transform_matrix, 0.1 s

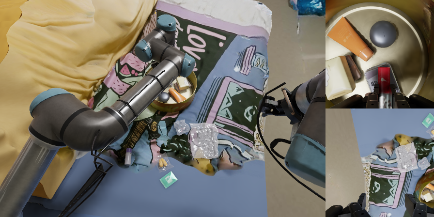R 471 -328 388, 32 -4 -95, 14 99 1, 68. L 826 33 36, -2 0 -100, -9 100 0, 21. Camera 140 -76 914, 49 9 -86, 18 -98 0
right matrix: -0.938 0.135 0.319 0.471 0.130 0.991 -0.037 -0.328 -0.321 0.007 -0.947 0.388; gripper: 0.068
left matrix: -0.995 -0.095 -0.017 0.826 -0.095 0.996 -0.002 0.033 0.017 0.000 -1.000 0.036; gripper: 0.021

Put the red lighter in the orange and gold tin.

right matrix: -0.938 0.135 0.318 0.471 0.130 0.991 -0.036 -0.328 -0.320 0.008 -0.947 0.387; gripper: 0.069
left matrix: -0.995 -0.096 -0.017 0.827 -0.096 0.995 -0.002 0.033 0.017 -0.001 -1.000 0.036; gripper: 0.006
